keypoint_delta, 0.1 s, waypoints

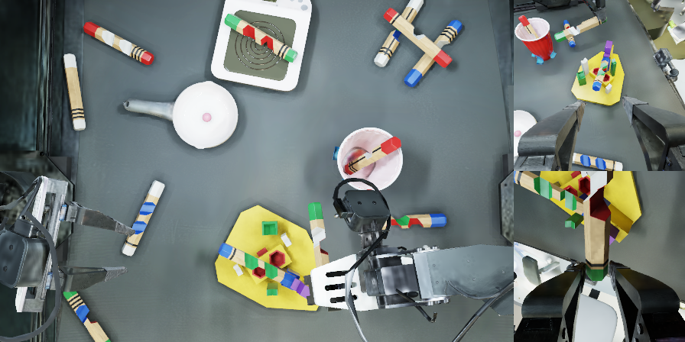R 63 697 -122, -39 90 -21, 91 40 4, 22. L -204 604 -58, 84 52 -16, -19 0 -98, 37. Camera 863, -5 100 7, 100 6 0

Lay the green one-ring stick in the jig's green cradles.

R467510465505498490465482485 L500499500499502496501502505
